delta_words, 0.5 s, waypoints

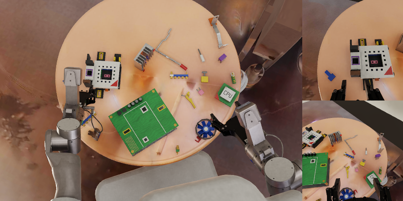R 208 1070 220, -36 59 72, 89 -1 45, 70. L -213 1210 324, 5 71 70, 100 0 -7, 38. Camera 1304, 0 97 23, 100 0 0

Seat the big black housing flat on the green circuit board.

L right 4 down 25 away 28 tipaway 1 close 1
